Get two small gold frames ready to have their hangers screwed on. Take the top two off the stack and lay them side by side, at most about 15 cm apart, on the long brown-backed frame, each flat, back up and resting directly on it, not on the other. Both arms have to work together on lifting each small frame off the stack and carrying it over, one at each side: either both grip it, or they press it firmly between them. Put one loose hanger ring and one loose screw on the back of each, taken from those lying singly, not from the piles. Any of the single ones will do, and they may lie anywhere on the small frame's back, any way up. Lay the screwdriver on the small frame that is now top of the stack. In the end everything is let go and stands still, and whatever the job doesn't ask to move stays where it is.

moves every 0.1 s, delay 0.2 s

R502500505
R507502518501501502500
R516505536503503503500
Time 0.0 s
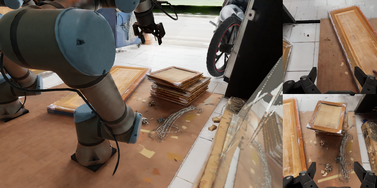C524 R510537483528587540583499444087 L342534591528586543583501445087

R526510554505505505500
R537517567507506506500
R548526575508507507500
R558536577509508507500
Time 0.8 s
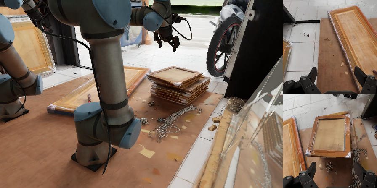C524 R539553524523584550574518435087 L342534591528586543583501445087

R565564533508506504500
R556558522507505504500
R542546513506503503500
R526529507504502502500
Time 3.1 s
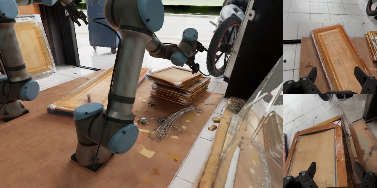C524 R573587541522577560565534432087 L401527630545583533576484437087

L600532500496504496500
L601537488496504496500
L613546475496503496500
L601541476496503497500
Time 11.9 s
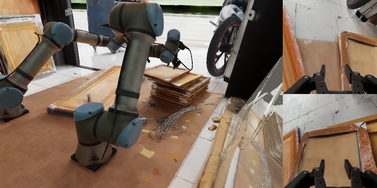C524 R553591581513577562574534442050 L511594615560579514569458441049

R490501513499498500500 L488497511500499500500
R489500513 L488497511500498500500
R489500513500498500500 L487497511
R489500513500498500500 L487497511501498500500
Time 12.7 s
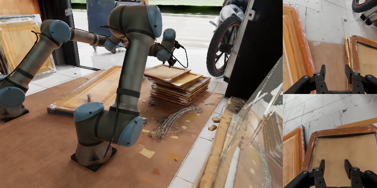C524 R546591590511577563576534445050 L503593622559579517572458444049

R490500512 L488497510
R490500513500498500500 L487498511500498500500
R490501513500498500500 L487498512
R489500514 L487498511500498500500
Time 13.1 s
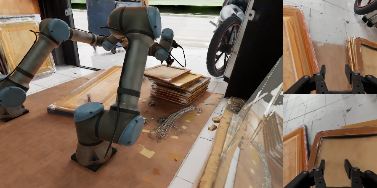C524 R543591595510577563577534446050 L499593626559579518572458445049

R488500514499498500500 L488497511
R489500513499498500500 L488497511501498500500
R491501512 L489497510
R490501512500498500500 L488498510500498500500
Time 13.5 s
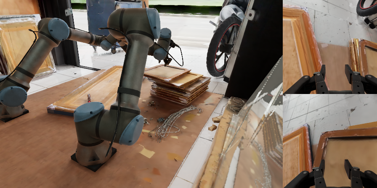C524 R539591600508577563578534448050 L495593630559579519574458447049

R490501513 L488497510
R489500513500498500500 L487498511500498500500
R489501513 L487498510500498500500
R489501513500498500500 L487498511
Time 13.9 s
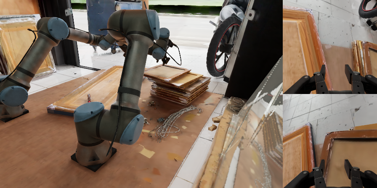C524 R536591605507577563579534450050 L491593634558579520575458449049

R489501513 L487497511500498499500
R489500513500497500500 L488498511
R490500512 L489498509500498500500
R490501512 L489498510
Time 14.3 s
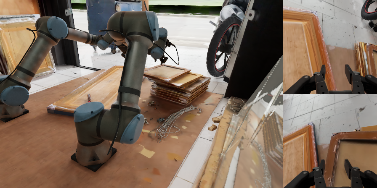C524 R532591609505577563580534451050 L486593638558579521576458451049

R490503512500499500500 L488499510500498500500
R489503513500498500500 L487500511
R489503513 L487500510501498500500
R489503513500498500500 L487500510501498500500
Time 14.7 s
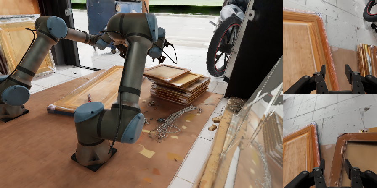C524 R529592613504577564581534453050 L483594641557579522577458452049

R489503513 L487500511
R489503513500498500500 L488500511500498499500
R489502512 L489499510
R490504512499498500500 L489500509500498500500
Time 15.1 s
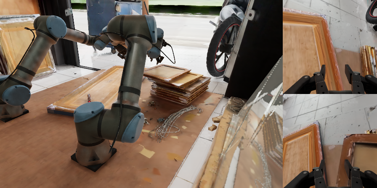C524 R526592618503577564582535455050 L479594645557579524578458453049

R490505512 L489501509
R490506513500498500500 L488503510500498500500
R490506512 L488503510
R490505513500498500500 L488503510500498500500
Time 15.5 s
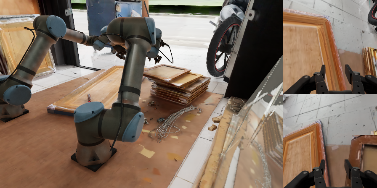C524 R522594623501577563583534456050 L475595648556579525579458455049

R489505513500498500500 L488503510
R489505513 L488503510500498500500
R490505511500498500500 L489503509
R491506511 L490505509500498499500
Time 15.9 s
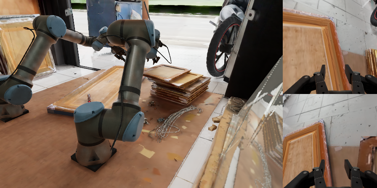C524 R519595627500577564584535458050 L471597652556579526580458457049

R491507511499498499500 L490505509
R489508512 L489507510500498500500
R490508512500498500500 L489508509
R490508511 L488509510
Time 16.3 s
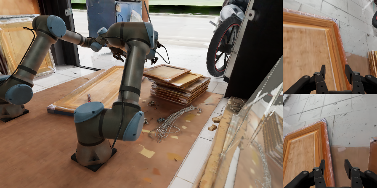C524 R515598632499577563585534460050 L467599656556578527580458458049

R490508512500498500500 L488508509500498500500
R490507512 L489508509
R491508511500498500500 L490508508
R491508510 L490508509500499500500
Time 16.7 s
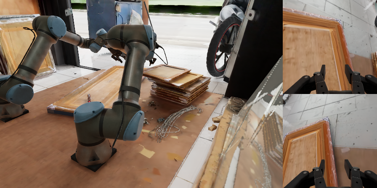C524 R513600636498577564586534461050 L464601658555579528581458460049

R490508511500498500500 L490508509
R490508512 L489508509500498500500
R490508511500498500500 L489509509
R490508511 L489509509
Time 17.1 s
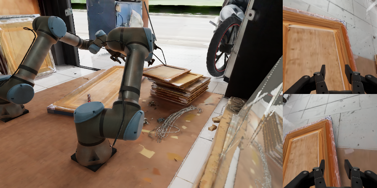C524 R509603640497577564586534463050 L460604662554579529582458461049

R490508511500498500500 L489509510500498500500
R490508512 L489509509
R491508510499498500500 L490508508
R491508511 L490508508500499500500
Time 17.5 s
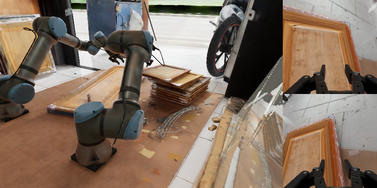C524 R506606645495577564587534465050 L457607665554578531583458463049

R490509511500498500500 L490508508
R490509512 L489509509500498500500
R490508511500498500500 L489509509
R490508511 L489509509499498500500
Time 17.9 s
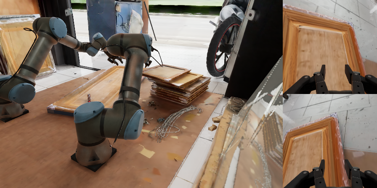C524 R504608648494577563588534466050 L454609668554578531583458464049

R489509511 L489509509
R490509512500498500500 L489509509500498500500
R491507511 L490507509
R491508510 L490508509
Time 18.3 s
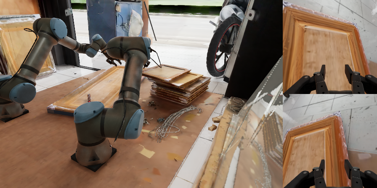C524 R500611652493577563588534468050 L451612671553579532584458466049

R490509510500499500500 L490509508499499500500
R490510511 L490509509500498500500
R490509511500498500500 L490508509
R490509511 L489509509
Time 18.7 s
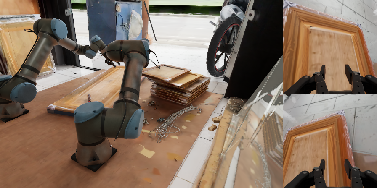C524 R497614657492577563589535469050 L447616675552579533584458467049

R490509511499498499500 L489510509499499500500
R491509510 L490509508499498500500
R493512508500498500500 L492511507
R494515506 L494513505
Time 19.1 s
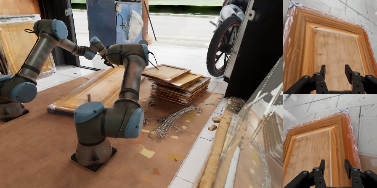C524 R494617661491577563590534471050 L443619678551579534585458469049

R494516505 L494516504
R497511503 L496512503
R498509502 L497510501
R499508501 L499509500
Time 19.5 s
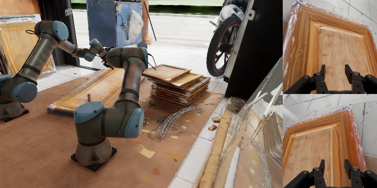C524 R492622663490577563590535472050 L442623680551579534585458470049

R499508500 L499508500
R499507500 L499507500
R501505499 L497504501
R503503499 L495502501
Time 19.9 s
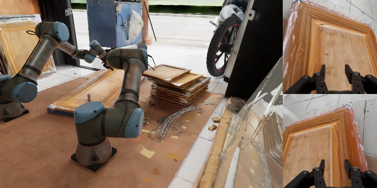C524 R492624663490577563590535472050 L442626680551579534585458469049

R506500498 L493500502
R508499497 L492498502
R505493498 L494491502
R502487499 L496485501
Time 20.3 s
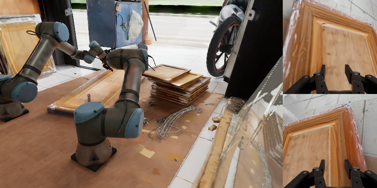C524 R494625663490577563590535472050 L440627680551579534585458470049

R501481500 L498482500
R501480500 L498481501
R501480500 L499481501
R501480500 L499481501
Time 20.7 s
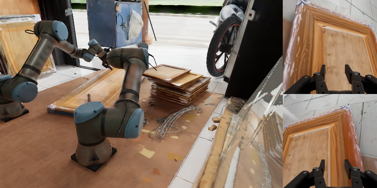C524 R495621662490577563590534472050 L439622680551579534585458470049

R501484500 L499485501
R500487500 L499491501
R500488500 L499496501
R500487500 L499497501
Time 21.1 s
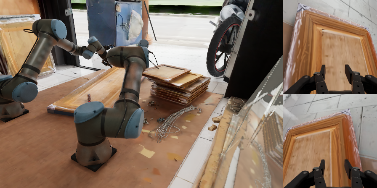C524 R495616662490577563590534472050 L439617680551579534585458470049

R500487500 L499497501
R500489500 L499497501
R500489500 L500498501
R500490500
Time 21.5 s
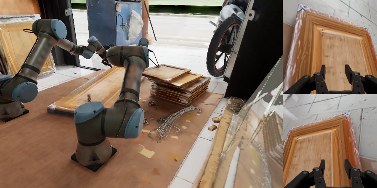C524 R495613662490577563590534472050 L439617681551579534585458470049

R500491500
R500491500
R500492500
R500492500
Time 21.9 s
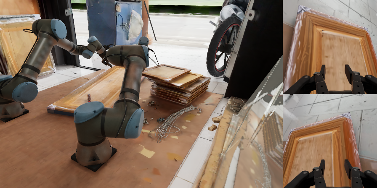C524 R495611662490577563590534472050 L439617681551579534585458470049

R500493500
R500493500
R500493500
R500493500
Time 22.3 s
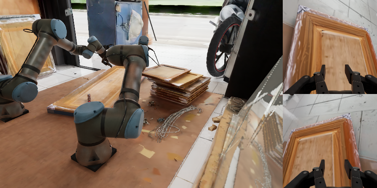C524 R495609662490577563590534472050 L439617681551579534585458470049

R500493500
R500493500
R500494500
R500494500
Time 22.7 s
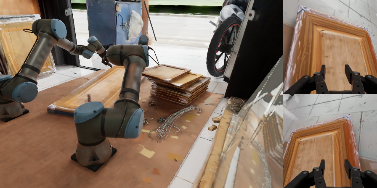C524 R495608662490577563590534472050 L439617681551579534585458470049

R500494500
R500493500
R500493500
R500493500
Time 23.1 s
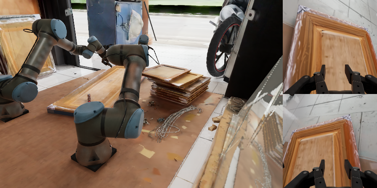C524 R495608662490577563590534472050 L439617681551579534585458470049

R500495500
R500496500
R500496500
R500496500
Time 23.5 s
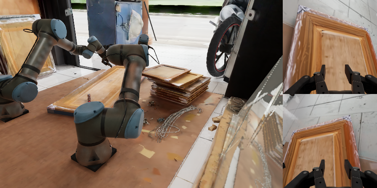C524 R495607662490577563590534472050 L439617681551579534585458470049

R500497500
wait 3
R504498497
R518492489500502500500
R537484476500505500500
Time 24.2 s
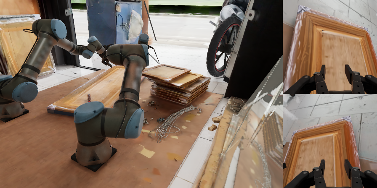C524 R495606662490577563590534472050 L439617681551579534585458470049

R556477462499507500500
R569471447499509500500
R577468433500510500500
R580467418500512500500
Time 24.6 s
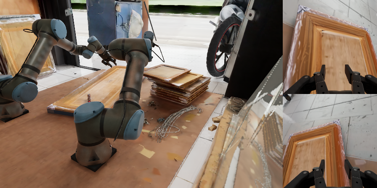C524 R513598649495577563587534465050 L439617681551579534585458470049

R578467406500513500500
R573471396500513500500
R564474390500513500500
R554481389500512500500
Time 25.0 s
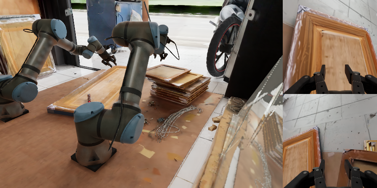C524 R537587621503577563582534454050 L439617681551579534585458470049

R542485393500511500500
R532491402500510500500
R522495417500509500500
R514498437500507500500
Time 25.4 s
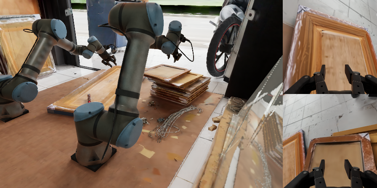C524 R556579576514577562573534441050 L439617681551579534585458470049

R508500460500504500500
R503501483
R500502496
R499502500
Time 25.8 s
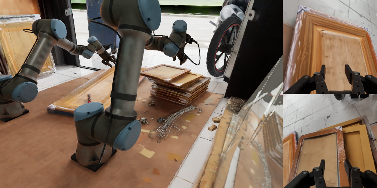C524 R560578559518577561569534437050 L439617681551579534585458470049

R499502500
R499502500
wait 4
L513496493500501500500
L548486473500506501500
L595473442499513503500
L632460408498520505500
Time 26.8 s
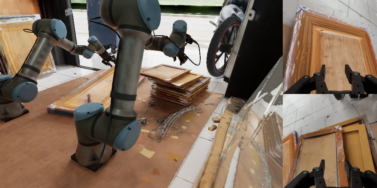C524 R560578559518577561569534437050 L444615678552579533585458468049

L592472431499514504500
L594468414499515504500
L599463391499517504500
L588465403499516503500
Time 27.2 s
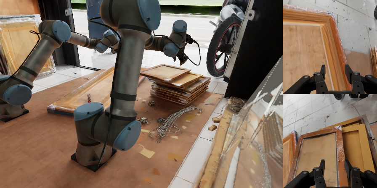C524 R560578559518577561569534437050 L479604651553582522579462453049

L567471407500514503500
L554473413500512504500
L555472409501512503500
L523488459500505502500
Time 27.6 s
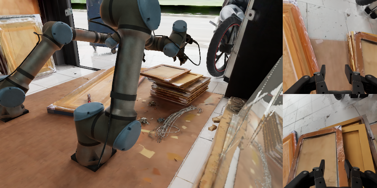C524 R560578559518577561569534437050 L507593616553584512571464439049

L505498490
hold
hold
hold
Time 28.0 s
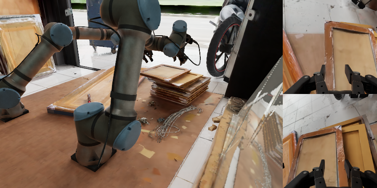C524 R560578559518577561569534437050 L516587600551585508567466434049

R502506501 L501504502
R503512503 L503507503
R504516504 L505510505
R504515504 L505510505
R504515504 L505510506
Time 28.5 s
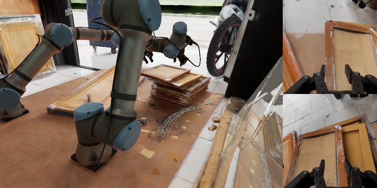C524 R560582560518577561569534437050 L517590600551586508567466434049

R504514504 L505509505
R503515504 L504508505
R504515503 L503508504
R504516504 L503508504
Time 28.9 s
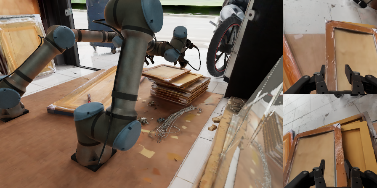C524 R562586561518577561569534437050 L518593602551586508567466434049

R504515504 L504508504
R503515504 L504508504
R503512503 L503506503
R503512503 L502507503
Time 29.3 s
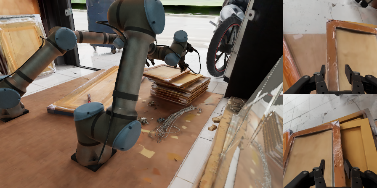C524 R563592562518577561569534437050 L520596603551586508567466434049

R503512503 L502507503
R503509503 L502506503
R503507503 L502505502
R503507503 L502506502
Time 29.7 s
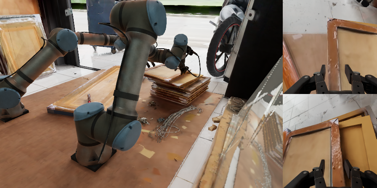C524 R564597564518577561569534437050 L521599604551586508567466434049

R500505504 L503505500
R497501504 L505502498
R495498504 L505500496
R496498504 L505500495
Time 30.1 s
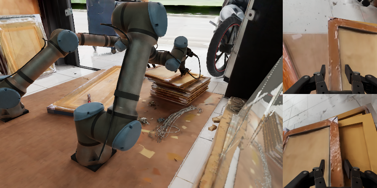C524 R564599565518577561569534437050 L522600604551585508567466434049

R497498503 L503500496
R496498504 L504500496
R496497503 L503499496
R497496503 L503498495
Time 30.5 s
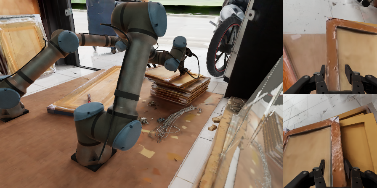C524 R563599565518577561569534436050 L522600604551586508567466434050

R497493503 L503495495
R497489503 L503491495
R497484503 L503485495
R497480503 L503483495
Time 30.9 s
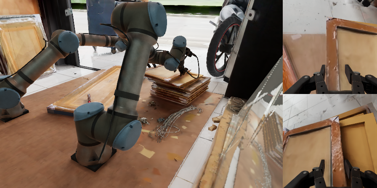C524 R563599565518578560569534436050 L522600604551586508568466434050

R497480503 L503480495
R497485503 L503485495
R497492503 L503491495
R497495503 L503495495
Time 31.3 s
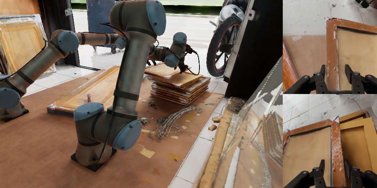C524 R563594565518578560569534436050 L522595604551586508568466435050

R497496503 L503495495
R497496503 L503496495
R497496503 L503496495
R497496503 L503496495
R497496503 L503496495
R497496503 L503496495
R497496503 L503496495
R497496503 L503496495
R497496503 L503496495
R497496503 L503496495
R493496508501498500500 L498496499500500499500
R490495513 L494496503
R487496517501497500500 L490495506500499499500
R487497516 L491495506500499499500
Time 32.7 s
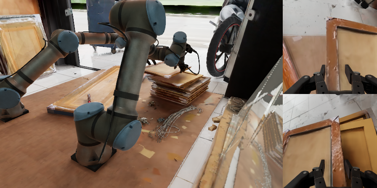C524 R563593566518577561569534436050 L522595604551586509568466435050

R487498516500497500500 L491495506500498499500
R486497516500497500500 L491495507
R486498517500497500500 L491495507
R486498516501497500500 L491496506500499499500
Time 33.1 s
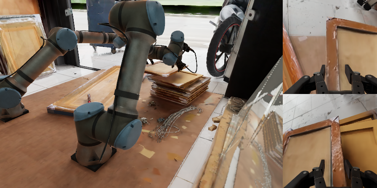C524 R559593571517577561571534438050 L517595608550586510570467436050

R487498517 L491496506
R487497516501497501500 L490495506500498499500
R486497517 L490495507
R486498516500497501500 L491496507500499499500
